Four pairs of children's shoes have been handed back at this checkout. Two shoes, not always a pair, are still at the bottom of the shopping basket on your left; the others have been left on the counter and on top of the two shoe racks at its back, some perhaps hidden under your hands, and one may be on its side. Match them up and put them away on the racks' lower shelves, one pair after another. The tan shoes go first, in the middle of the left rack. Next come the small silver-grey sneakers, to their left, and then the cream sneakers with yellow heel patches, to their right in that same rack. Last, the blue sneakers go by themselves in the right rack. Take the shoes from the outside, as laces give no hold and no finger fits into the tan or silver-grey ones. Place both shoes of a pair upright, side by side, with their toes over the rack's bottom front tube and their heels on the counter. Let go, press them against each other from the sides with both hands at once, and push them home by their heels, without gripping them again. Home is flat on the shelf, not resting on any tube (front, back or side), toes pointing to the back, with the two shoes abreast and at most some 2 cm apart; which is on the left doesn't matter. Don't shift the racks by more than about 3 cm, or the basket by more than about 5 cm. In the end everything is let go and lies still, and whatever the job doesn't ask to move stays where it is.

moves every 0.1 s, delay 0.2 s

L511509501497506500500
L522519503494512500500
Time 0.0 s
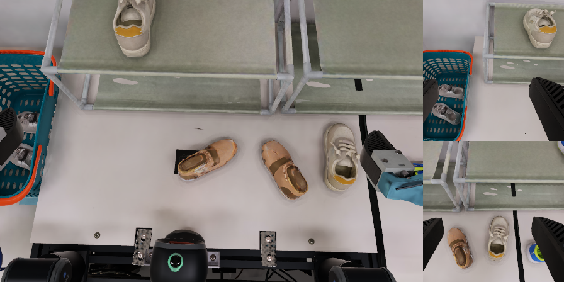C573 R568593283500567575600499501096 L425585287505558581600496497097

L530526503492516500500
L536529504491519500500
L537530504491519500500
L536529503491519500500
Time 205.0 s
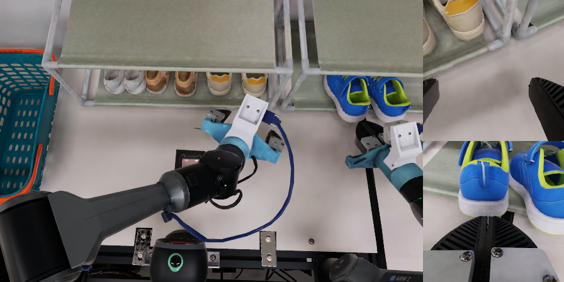C573 R590664313480553582596495527000 L523658310533574559588498453095

R499496500502492500500
R496496506501498501500
R494496513501501501500
R493496517502504501500
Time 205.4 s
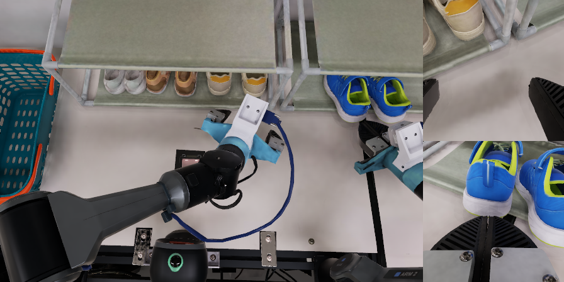C573 R590664313469552580591492541000 L523658310533574559588498453095

R495497518501505501500
R496498514501505501500
R496499511500504500500
R496499509500504500500
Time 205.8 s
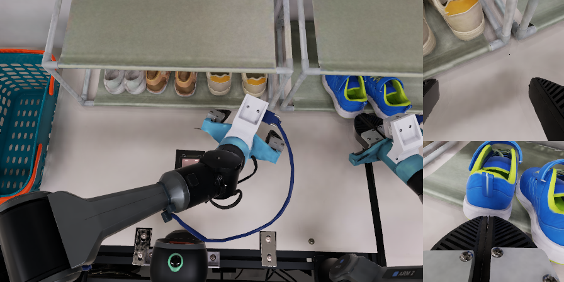C573 R588663318471550581592493538000 L523658310533574559588498453095

R495500508500503500500
R495500507500503500500
R495499507500503499500
R496499506
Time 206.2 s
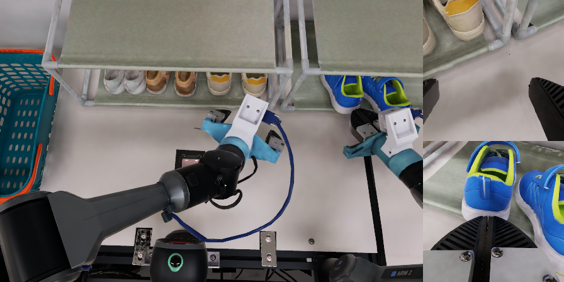C573 R587663321474550582594494534000 L523658310533574559588498453095

R498499503
R500498501
R500498500
R500498500
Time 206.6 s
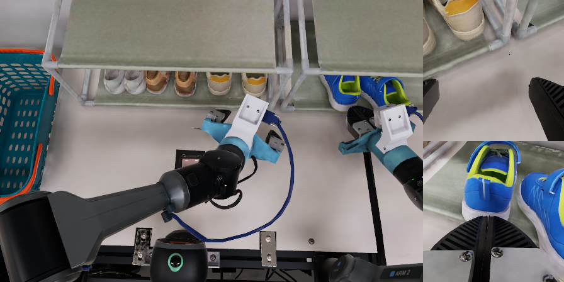C573 R586663322475550583595494532000 L523658310533574559588498453095

R500498500
R500498500
R500498500
R500498501
hold
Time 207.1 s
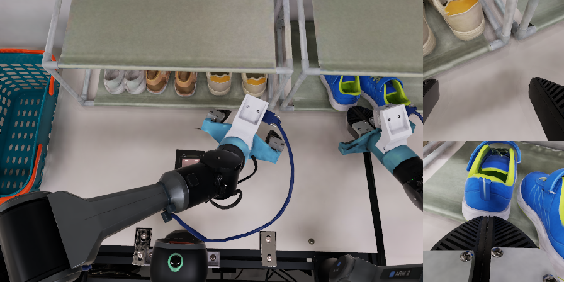C573 R586663322476551583595493532000 L523658310533574559588498453095

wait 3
R498500506501501504500
R495501513503502508500
R492501518503503511500
R491501521504504512500
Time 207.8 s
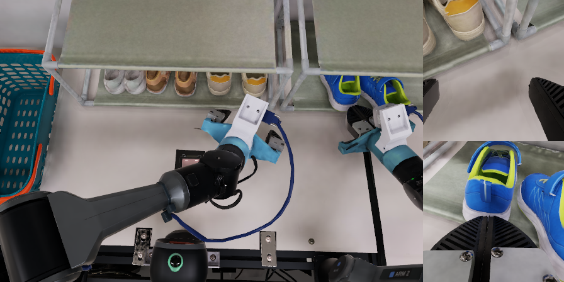C573 R585663323476550583595494531000 L523658310533574559588498453095

R490501521504506513500
R490500522504506514500
R493498517504505510500
R497497511503503506500
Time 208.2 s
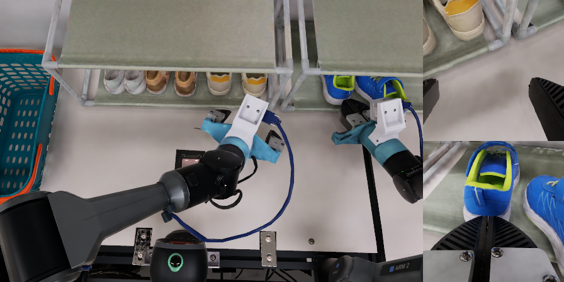C573 R582664328475545585596504526000 L523658310533574559588498453095

R499496495502501503500
R500496483
R499497472
R499496467
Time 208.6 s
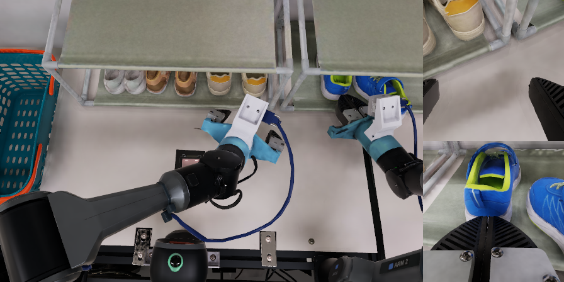C573 R581664330476542587597510522000 L523658310533574559588498453095

R498495465
R498495464
R502494468502497498500
R506494473503496496500
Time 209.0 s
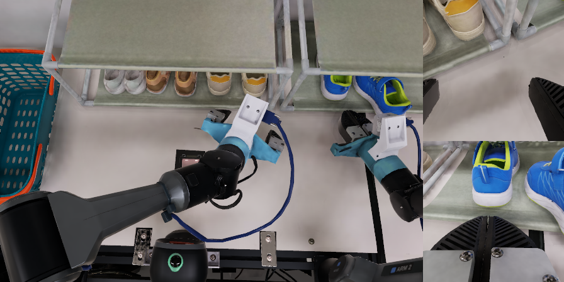C573 R581664319476543587597511521000 L523658310533574559588498453095

R514494482503494493500
R520494488504493491500
R528494494504492488500
R534494498504492486500
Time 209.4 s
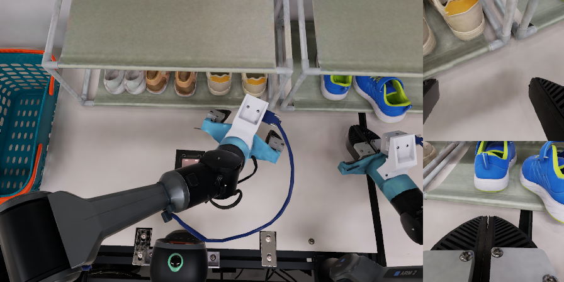C573 R585663310475543587597507524000 L523658310533574559588498453095

R536495500504491485500
R536498499503491486500
R524500499502494491500
R521501498501494492500
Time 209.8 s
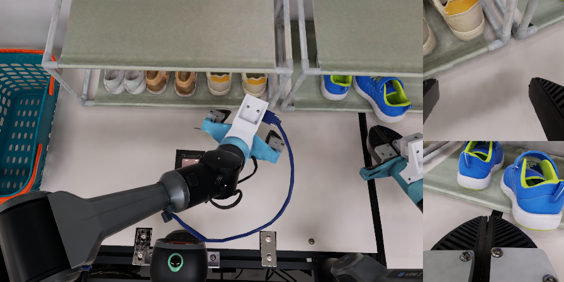C573 R597661309475543587594489532000 L523658310533574559588498453095

R520501499501494493500
R522500499502494492500
R514501499501496495500
R510501499501496496500
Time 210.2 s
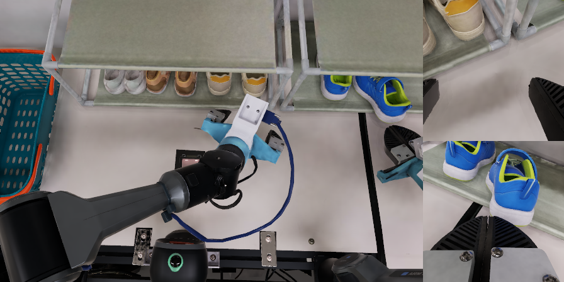C573 R605661309475545586590479537000 L523658310533574559588498453095

R509500499501497497500
R511500499502497497500
R510500499502497497500
R509501499501497498500
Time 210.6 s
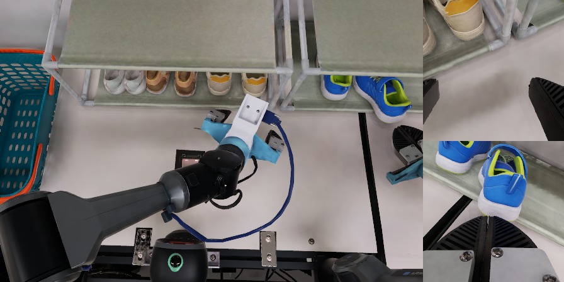C573 R610661309476546585588473540000 L523658310533574559588498453095

R508501499501497498500
R507500499501497498500
R506500499501497499500
R503500499
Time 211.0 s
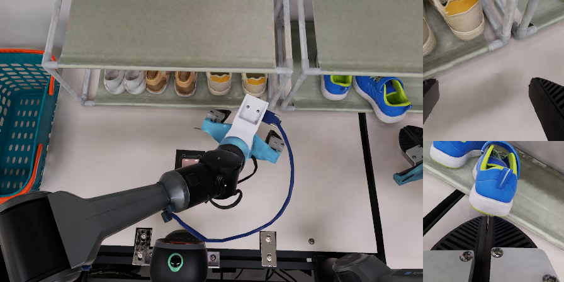C573 R613661309476547585586469541000 L523658310533574559588498453095

hold
hold
hold
R500502506
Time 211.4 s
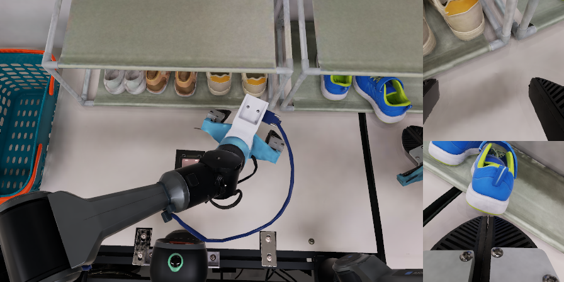C573 R614660309475547585584467543000 L523658310533574559588498453095

R500503513499499501500
R499503518498498505500
R498504520498499509500
R496505519497501511500
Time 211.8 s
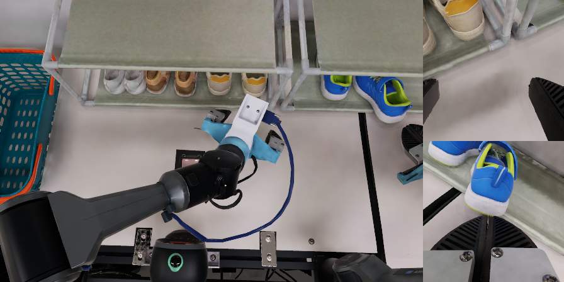C573 R614661311473547584584468544000 L523658310533574559588498453095

R492504516497501511500
R492502513498501509500
R494502511499502506500
R493501510500503505500
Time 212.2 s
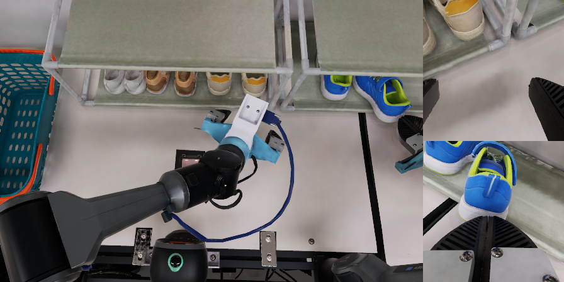C573 R613662316469546583586477545000 L523658310533574559588498453095

R493501510499503504500
R492503509499503503500
R492504508498503503500
R493505506498503502500
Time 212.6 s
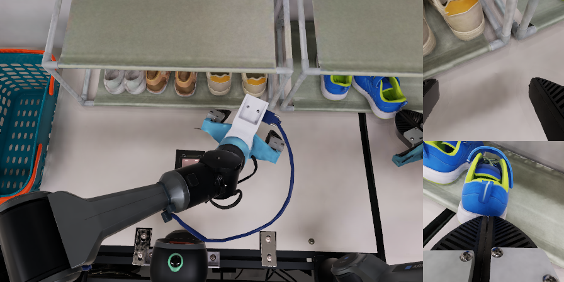C573 R612661319468544584588481543000 L523658310533574559588498453095

R495505504498502502500
R497505502498502501500
R497504500
R497504500
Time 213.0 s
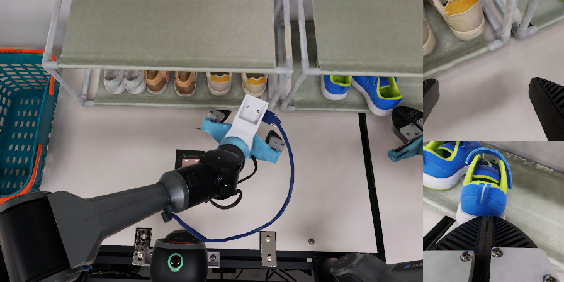C573 R610661321469543585589482541000 L523658310533574559588498453095

R497505500
R498505500
R498504500
R498503499
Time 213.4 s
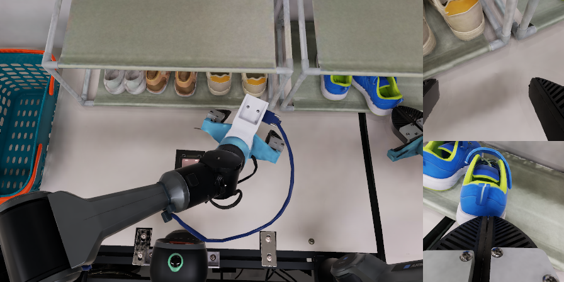C573 R610661322470544585590483541000 L523658310533574559588498453095

R498502499
R498501499
R498501499
R498501499
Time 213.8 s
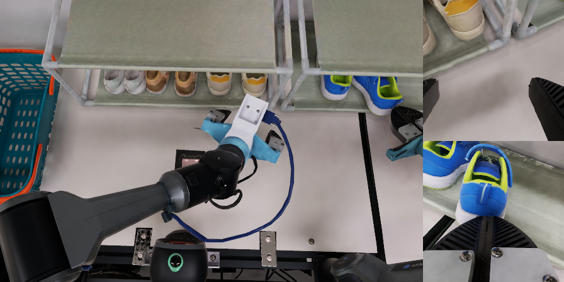C573 R610662322471545585590483540000 L523658310533574559588498453095

R498501499
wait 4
R499501494500499503500
R499501489500498507500
R498501491499499508500
R499499496499500508500
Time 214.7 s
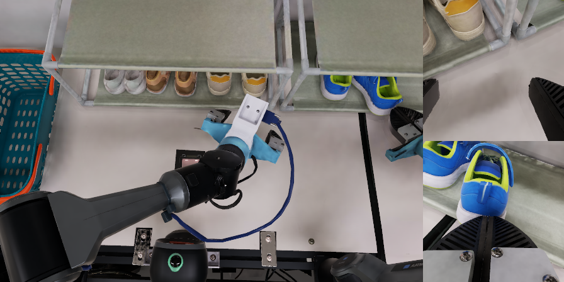C573 R610663321470545584590485541000 L523658310533574559588498453095

R500496508500502507500
R498495516501504507500
R495494523502506507500
R494496528503508508500
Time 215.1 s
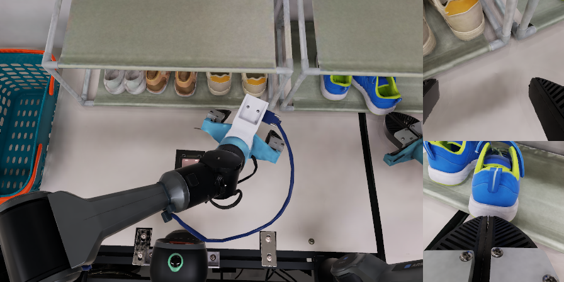C573 R607664319465546582590493542000 L523658310533574559588498453095

R493498529503511507500
R493500529502512506500
R499500521502510504500
R505498512502506501500
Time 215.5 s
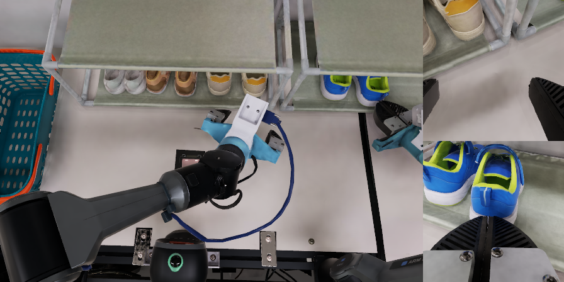C573 R602664327467542584593500537000 L523658310533574559588498453095

R509496495502504500500
R510495481502503499500
R510494471502503499500
R509489467503501498500
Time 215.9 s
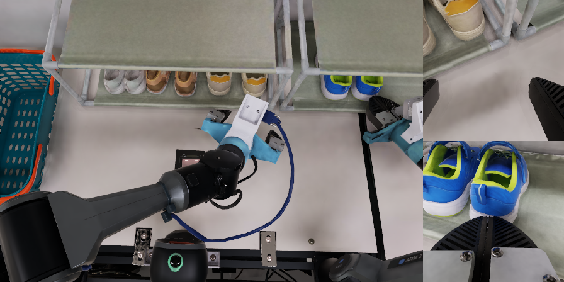C573 R599666329470542586595504532000 L523658310533574559588498453095

R508491462503501498500
R507489462503500499500
R506488476504500499500
R506488479504501498540
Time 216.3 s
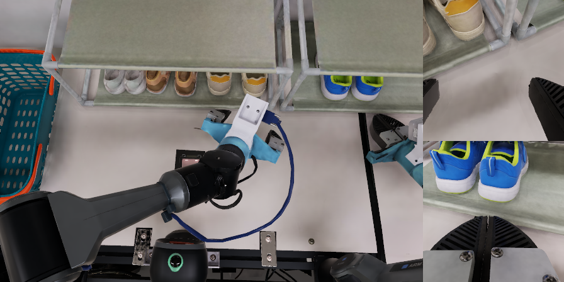C573 R600666317471543585595504530000 L523658310533574559588498453095

R506488479504501498540
R506488478504501498540
R506489486504501499540
R506490489504501499540
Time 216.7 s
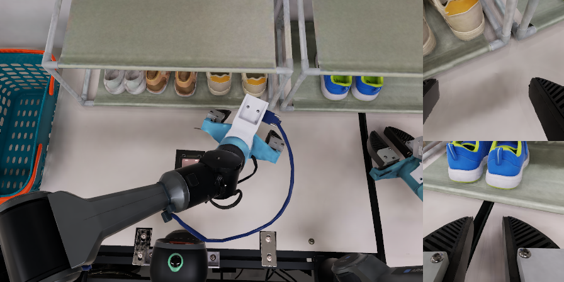C573 R600664308471543585595504531037 L523658310533574559588498453095

R506490490504501499537
R506490490504501498521
R506491491504500498508
R506491492504500498500
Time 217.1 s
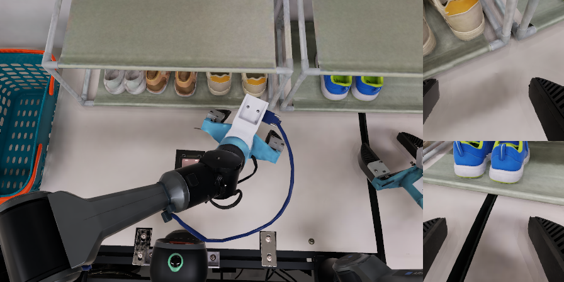C573 R600664303471543586595504530092 L523658310533574559588498453095

R506491492504501499500
R505491493504501499500
R505491494504501499500
R506491496504501499500
